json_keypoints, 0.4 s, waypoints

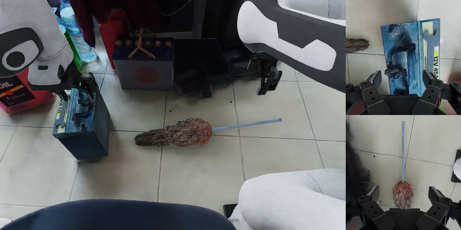R 331 -401 321, -1 0 -100, -100 -3 1, 85. L 359 119 256, 0 0 -100, 5 100 0, 70. Camera -74 -137 812, 53 -4 -85, -7 -100 0
{"right": {"points": [332.5, -400.7, 441.4, 383.5, -399.5, 320.8, 278.7, -402.4, 322.0]}, "left": {"points": [358.6, 118.9, 376.1, 360.9, 163.9, 256.1, 356.8, 74.2, 256.0]}}

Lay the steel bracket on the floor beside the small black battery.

{"left": {"points": [358.9, 118.5, 350.3, 360.7, 163.7, 230.4, 357.8, 73.7, 230.2]}}
